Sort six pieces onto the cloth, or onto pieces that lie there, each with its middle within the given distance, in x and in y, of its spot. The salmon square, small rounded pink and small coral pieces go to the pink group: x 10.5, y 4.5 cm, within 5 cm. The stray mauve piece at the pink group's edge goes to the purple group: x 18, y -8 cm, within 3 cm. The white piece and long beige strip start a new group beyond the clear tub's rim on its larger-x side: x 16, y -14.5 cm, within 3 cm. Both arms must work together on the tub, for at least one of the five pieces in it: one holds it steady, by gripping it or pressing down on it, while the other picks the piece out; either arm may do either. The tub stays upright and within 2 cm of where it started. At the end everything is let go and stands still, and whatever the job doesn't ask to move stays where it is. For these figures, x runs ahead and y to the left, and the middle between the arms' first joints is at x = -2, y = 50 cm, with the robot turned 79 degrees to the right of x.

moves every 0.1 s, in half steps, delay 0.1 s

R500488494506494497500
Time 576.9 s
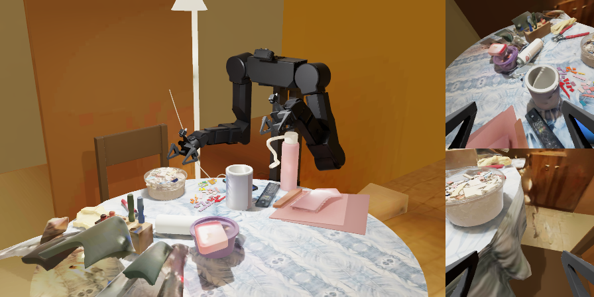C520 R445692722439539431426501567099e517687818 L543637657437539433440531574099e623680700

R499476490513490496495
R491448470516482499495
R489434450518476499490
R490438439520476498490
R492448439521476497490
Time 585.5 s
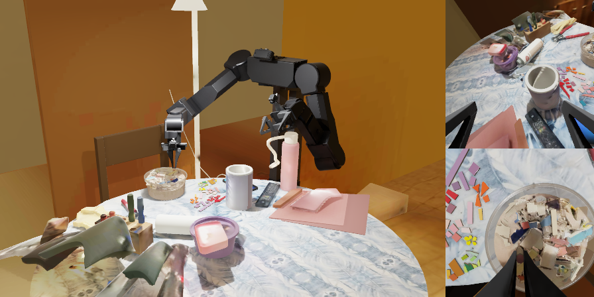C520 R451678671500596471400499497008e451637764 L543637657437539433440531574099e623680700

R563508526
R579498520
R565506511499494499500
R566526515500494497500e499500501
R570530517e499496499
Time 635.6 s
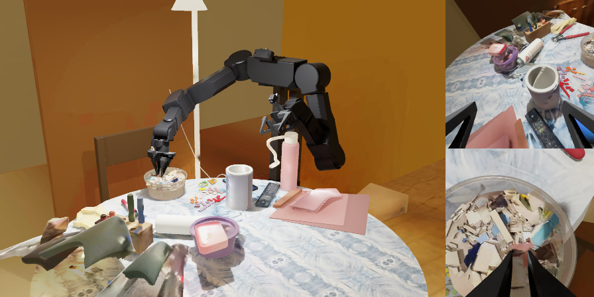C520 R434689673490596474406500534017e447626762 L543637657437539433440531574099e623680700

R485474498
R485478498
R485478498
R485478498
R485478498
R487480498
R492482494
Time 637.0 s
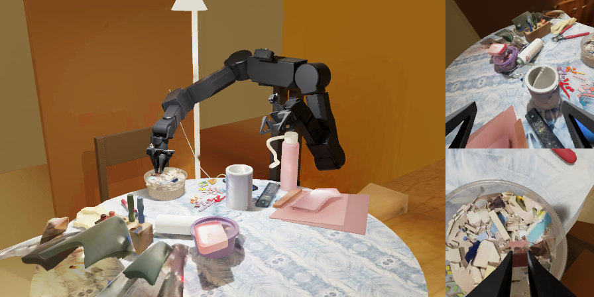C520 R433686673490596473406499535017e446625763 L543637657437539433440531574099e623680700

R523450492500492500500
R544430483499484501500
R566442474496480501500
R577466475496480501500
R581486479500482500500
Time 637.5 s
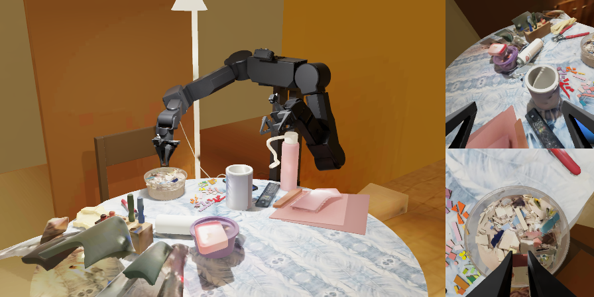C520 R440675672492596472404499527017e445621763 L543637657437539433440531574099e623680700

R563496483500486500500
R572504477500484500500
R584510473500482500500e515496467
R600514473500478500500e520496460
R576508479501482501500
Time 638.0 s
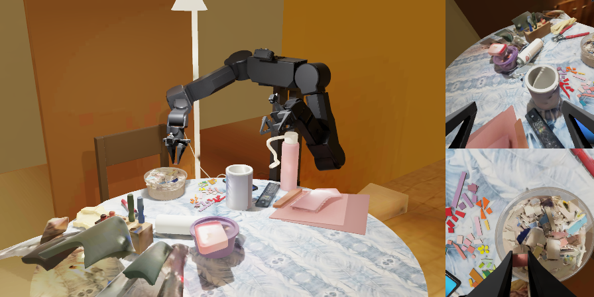C520 R453675669495596472402500518017e446621760 L543637657437539433440531574099e623680700

R570508476499484501500
R573518476500484500500
R593528474501480501500
R573524479501484501500
R570540487501484499500
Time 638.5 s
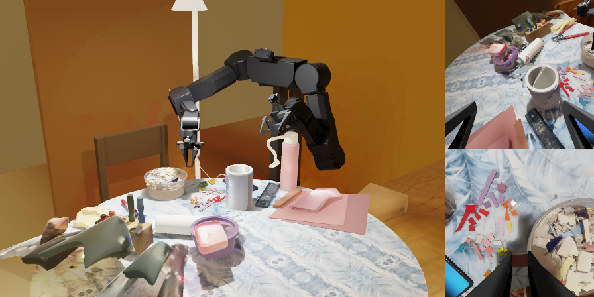C520 R467676665497595470400499506017e449621754 L543637657437539433440531574099e623680700

R567554490501486499500
R565554491504486499500e527518470
R570558490504484499500e530520467
R553560489503486500500
R540564490503488500500
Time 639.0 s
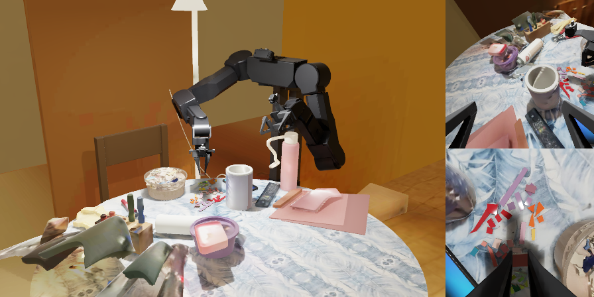C520 R478684662501595469400500495017e453625750 L543637657437539433440531574099e623680700

R538572497506488500500
R530564500506490500500
R523556498504492502500
R520550498503492500500
R521546499503492500500
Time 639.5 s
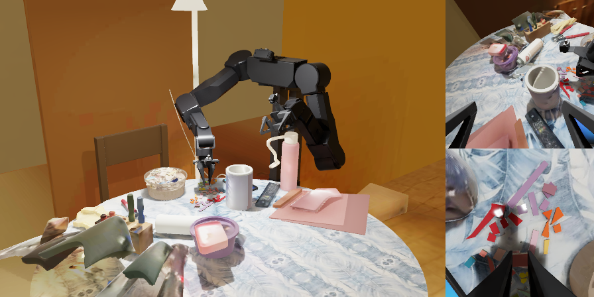C520 R482695661503595470401500487017e457629747 L543637657437539433440531574099e623680700

R520536501
R518532499
R520530498
R520530501
R520532501
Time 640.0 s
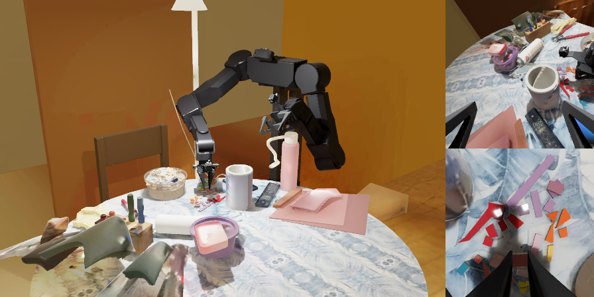C520 R482699661504595470401500486017e458630747 L543637657437539433440531574099e623680700

R520532501
R520526501
R521526499
R521526499
R520524501
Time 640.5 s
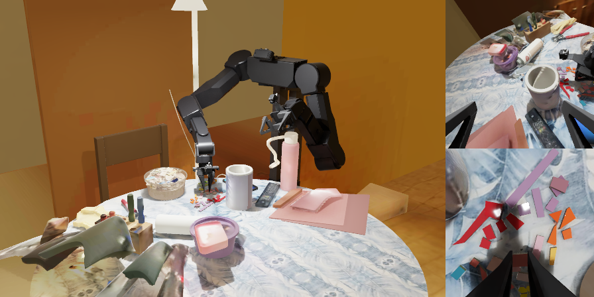C520 R482702661504595470401500486017e459632747 L543637657437539433440531574099e623680700

R521522502
R521518499
R520516498
R521516499
R521516499
R517514501
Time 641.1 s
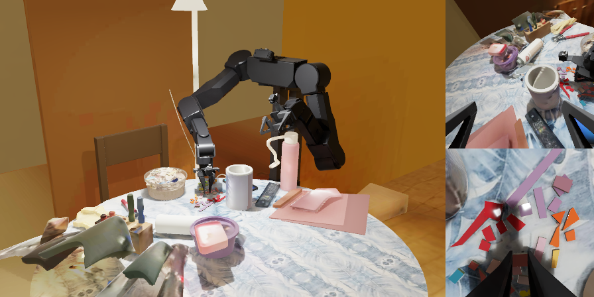C520 R483703661504596471401499485017e460632746 L543637657437539433440531574099e623680700

R507508502
R499502501500500500514
R499500499500498500513
R499500499500500500509
hold
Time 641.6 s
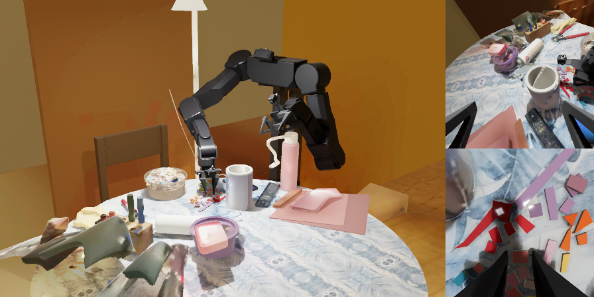C520 R485705661505596471401500484028e461633745 L543637657437539433440531574099e623680700

hold
hold
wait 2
R503486500 L500498497501502499500
R503476500 L499496496504506496500
R497446497496504498500 L498492489507512493500
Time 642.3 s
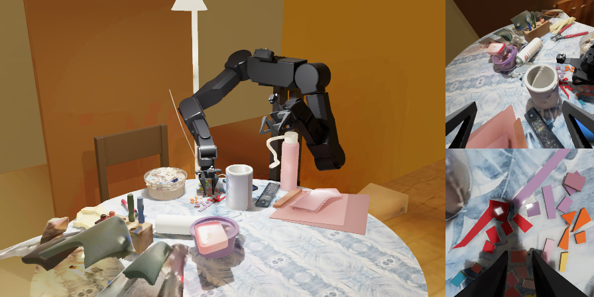C520 R485705661504596472401500484029e460633746 L543638658437541434442530575099e623679698

R490422498490510498500 L498488477507512490500
R486422494487508498500 L501490475505506490500e528456433
R460424501486512499500 L494492476507508490495e532446426
R447430511487518498500 L488500481510518485495
R441422513483518497500 L488494473512516486500
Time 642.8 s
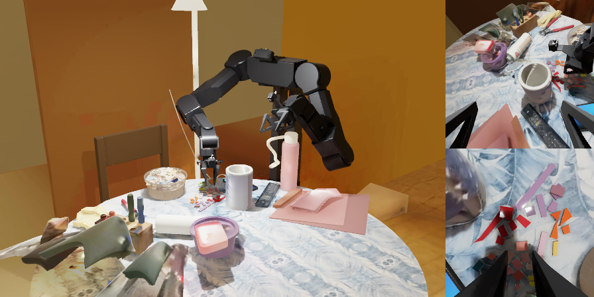C520 R485693661502594467400500491029e457630748 L542636656433551446453527584096e628670684

R433422513482518498500e460490557 L487496468513514488495e525430427
R429430514482518498500e463494557 L483498467513516488495e530420426
R426440517483520497500 L487504466511516479500
R423456525486520497500 L481502465513514485500
R418460527486520497500 L474502469516516488500e505432446
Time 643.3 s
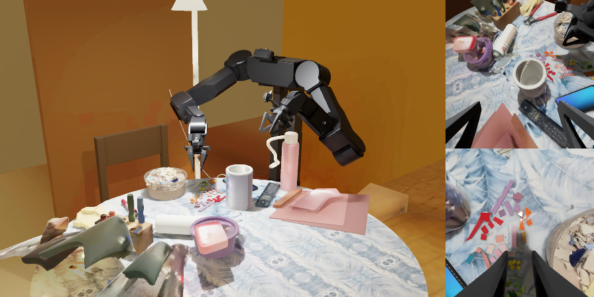C520 R471679664498589455400501506029e449629759 L537635651432564464471521593089e632654669

R418466530486520497500 L480504467515514486500e512422445
R415472529486520497500 L489504459509514481495
R418480532487520495500 L480502464515516486495
R415482532487520495500 L476504468517514486494e487442460
R415484532486520497500 L476502465517514486493e487432457
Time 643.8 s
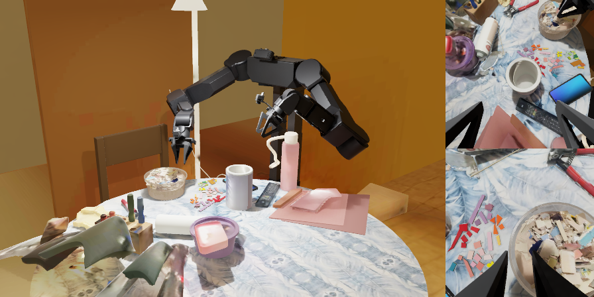C520 R454673668492583445402505520029e444628770 L531635646435574486489510599084e630642658

R411488534486522497500e489516556 L485504460513516482494
R418492532489520497500e492518551 L485502460513512485500
R415498532489520497500 L476504462519516485500e464450468
R407498535489522497500 L464502468523522484500e453432461
R424498533493518498500 L479504462512508486500
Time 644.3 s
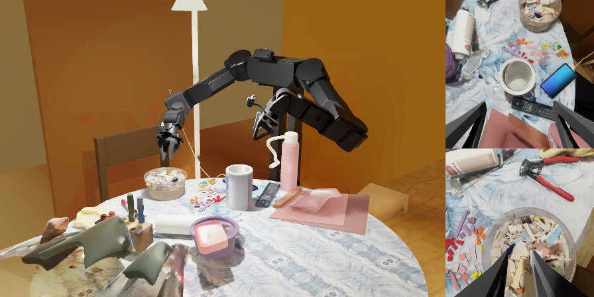C520 R440670671487576437406510532029e443631779 L526636641444583509509496599077e624629650

R431504531494516497500 L480504461515508486495
R434504526492516497500 L474508472522522482495e453418470
R425508531492518497500 L466500458519518482495e442400467
R425512537493518498500 L476500454512510483500
R438516533496516498500 L484508471512506489500
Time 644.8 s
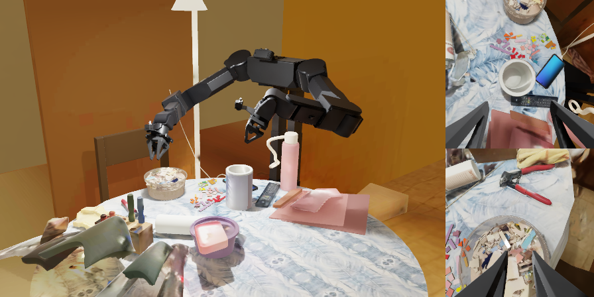C520 R427671674481572433410514540029e442633784 L521635634457586528524480595071e614611643

R449518528496514498500 L486512483507506490500e465456492
R462520521497510497500 L492504491504502496500e482460495
R472524520500508497500 L495494488
R477516516499506499500 L500498497
R483512514
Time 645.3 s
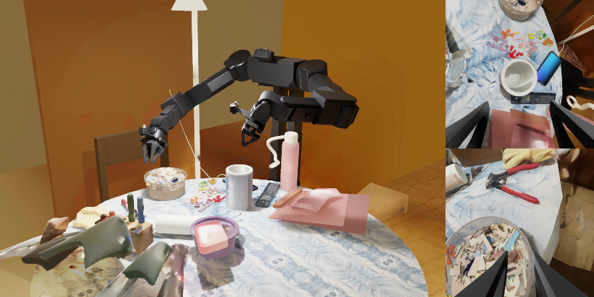C520 R422676677478570432412516545029e443635786 L519636632463586534526475593070e608602641

R484512512 Le499464499
R484510512 Le497454500
R484510512 L509498489496500496500
R485510511 L506496492
R485512511
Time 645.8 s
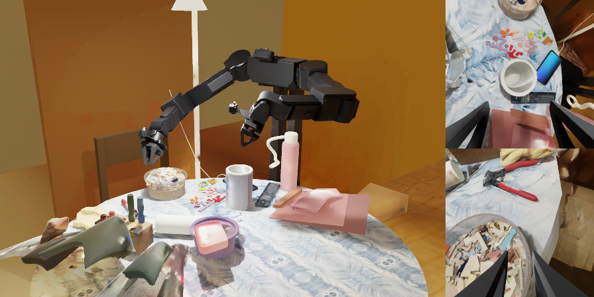C520 R421679677478570432412516545029e443636786 L518636632463587534527475593070e608597641

R485512511 Le497458500
R487508509 Le497458500
R490504507 L506498492496500496500
R491500505 L499494496
R491500505
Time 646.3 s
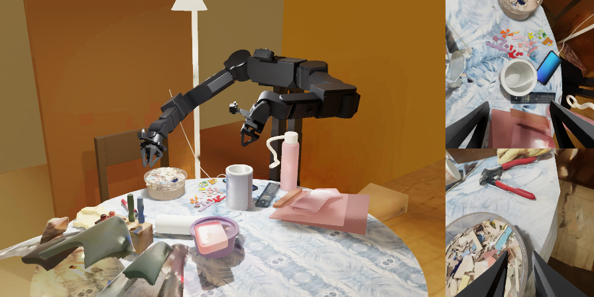C520 R420681678477570432413516546029e443636786 L518636631463587534527475593070e608594641

R491500505
R493500507
R494498505
R494498505
R494498503
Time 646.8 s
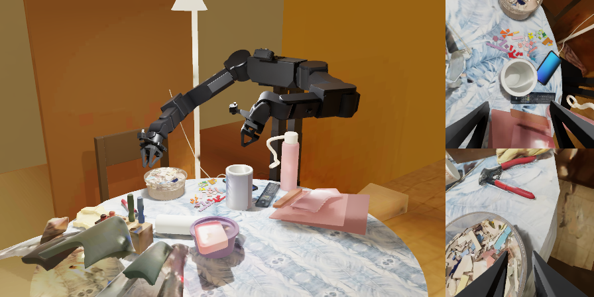C520 R420681678477570432413517546029e443637786 L518636632463586534527474593070e607593641

hold
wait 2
R497512506 L493502504500498500500
R497526508 L484508506
R495530510 L467518517496496498495
R497526508 L451526524494494500495e466488499
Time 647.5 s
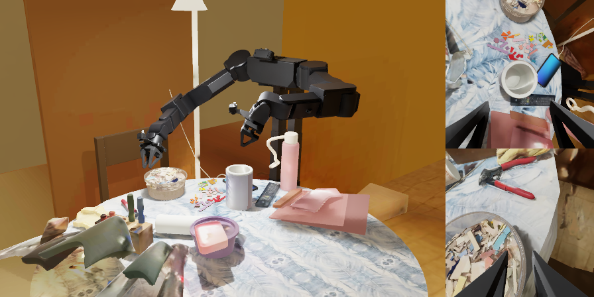C520 R420683679477569431413517546029e444637787 L517637631461586533523474594069e607593641

R499512501 L438534542493498498495e452490498
R501508499 L432534544490500495500
R501510501 L438526544496502498500
R501512501 L439530540496500498500
R504512502 L436538537493496498500
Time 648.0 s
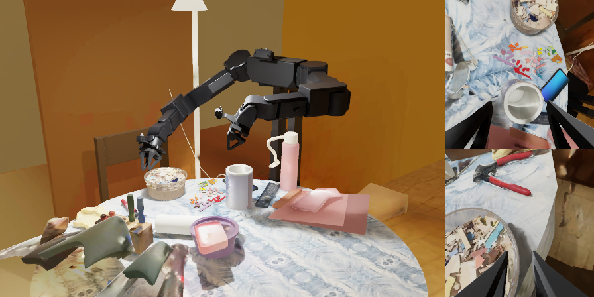C520 R418685680477569432413517547029e444638787 L503642635458587526515479597063e598592641

R503510500 L433544546494496497500
R504508499 L452536545
R504508499 L453534541496502498500
R506506497 L444536533494494500500
R506506497 L433544546494496497500
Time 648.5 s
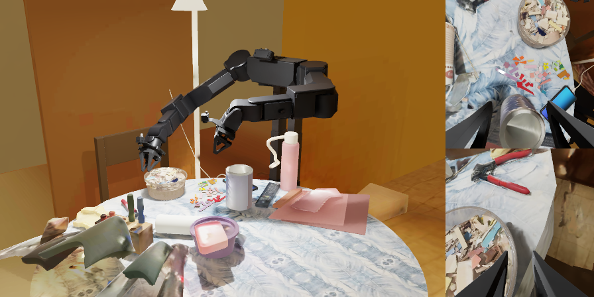C520 R418686680477569432413517547029e444639787 L490648639456588518507484598063e588594641

R506504497 L450536543e450530508
R506504497 L452534536497500497500e452532510
R506502497 L442536526497490500500
R506502497 L434538526494490500500
R504500496 L448528538
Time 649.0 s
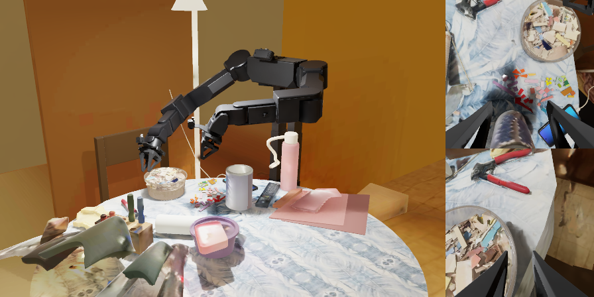C520 R418687680477569432413517547029e444639787 L477655644456589511500487599063e576598643

R503500497 L451532535496498498500
L447540525494492497500
L438546530494490497500
L449536536
R500500500501500501495 L452534534496498498500e450530525
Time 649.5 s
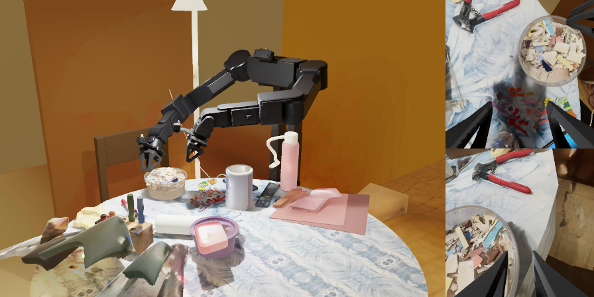C520 R419687680477569432413517547029e444639787 L463660651455589505494491599063e562602648

R500500500501500501495 L445536523494492500500e444534530
R501498499500500500490 L437544529497488500500
R500498500500500500490 L448530538
R500496500500500500490 L451528535497498500500
R501496499500500500493 L445536523494492500500
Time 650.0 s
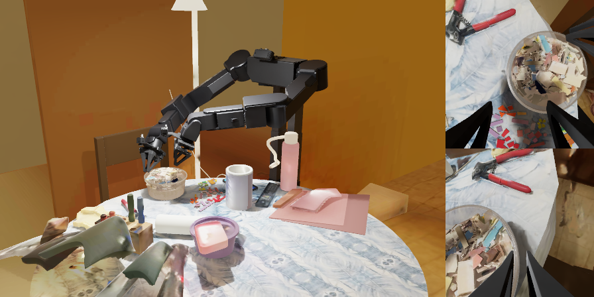C520 R419687680477570432413517547014e444639787 L451666656454589499488495599063e548607656

R497498500500500500494 L444548519494488497500
R496498501500502500495 L443554539496494496500
R493498504 L452552534496496498500
R493498504 L464546517496494498500
R493498504 L478546509497494497500
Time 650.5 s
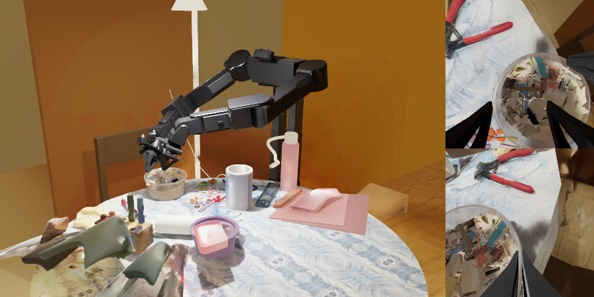C520 R420687679478570432413517546004e444639787 L438674660454589493481498598063e535610667

R494500503500500500505 L483540511
R496500501 L488536514497498497500
R496502501 L490532515
R496502501 L492528515
R497502503 L497526514
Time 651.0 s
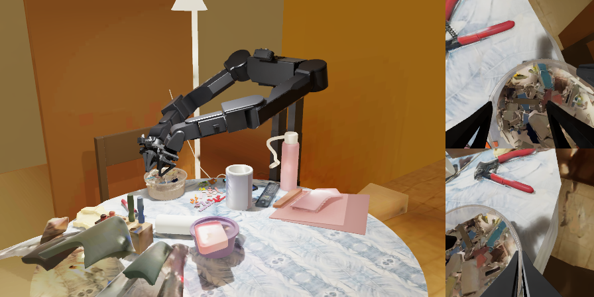C520 R420687679478570432413517546004e444639787 L435680661455589490478500597063e530613673

R497502503 L500528511
L498526513
L498524515
L498522518
L499518517
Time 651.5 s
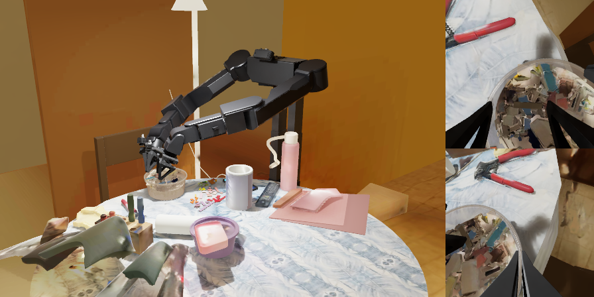C520 R420687679478570432413517546004e444639787 L434684660455589490477500597063e529614675

L499516517
L498512515
L498512515
L498510515
L498512518
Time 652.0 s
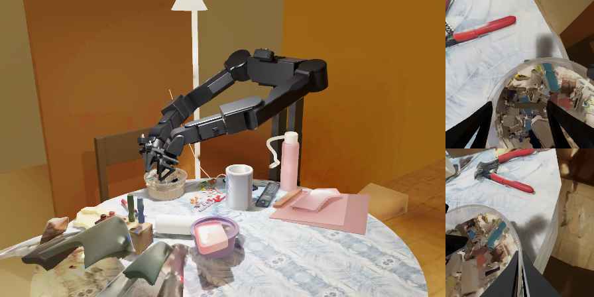C520 R420687679478570432413517546004e444639787 L435685660455589489477500597063e529615675

L497508517
L498504510
hold
hold
hold
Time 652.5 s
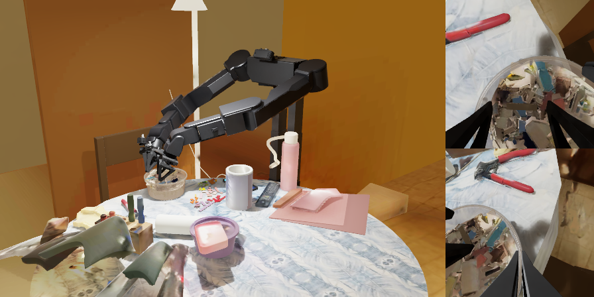C520 R420687679478570432413517546004e444639787 L434686662456589490479500598063e528616676

L506504503
L508510506
L505514512
L506518503
L506514495
L505512493
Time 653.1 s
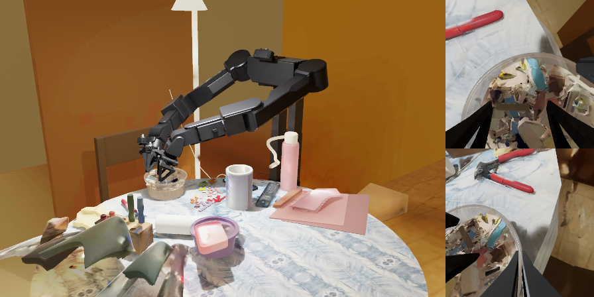C520 R420687679478570432413517546004e444639787 L434688665455589491480500598063e528617676

L505512490
L506514489
L506510489
L505506493
L505508493
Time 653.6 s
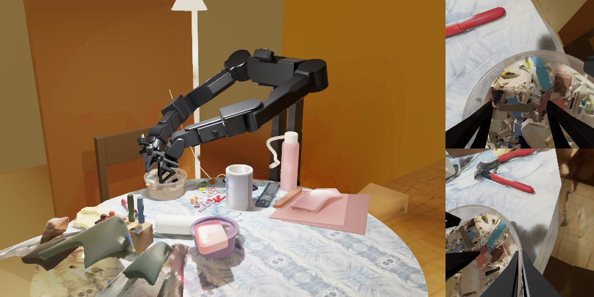C520 R420687679478570432413517546004e444639787 L435689664455589490479500598063e528617677

L505508493
L505506493500496500495
L505506493500496500495
L503506497501498499490
L501506501501500499490
L503506497501498499490
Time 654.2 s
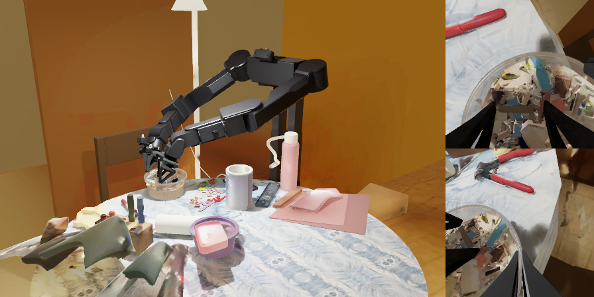C520 R420687679478570432413517546004e444639787 L434689664455589490479500598053e528618677

L507506493500498497490
L504506499501498499490
L503504500500500500490
L503504500500500500491
L503504500500500500492
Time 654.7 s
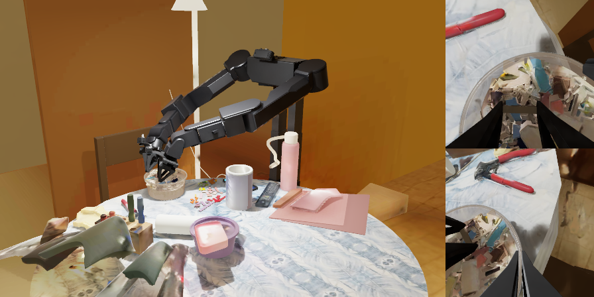C520 R420687679478570432413517546004e444639787 L434689664455589490479500598038e528618677

L503504500500500500495
L503502500501500499505
L503494500
L503486500
L501480499
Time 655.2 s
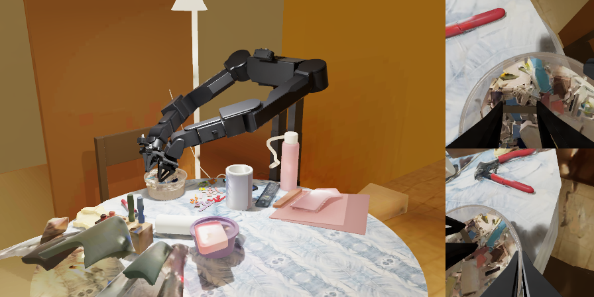C520 R420687679478570432413518546004e444639787 L434689664455589490478500598038e528618677

L500474497
L497474497
L493474495
L489474497
L489474497
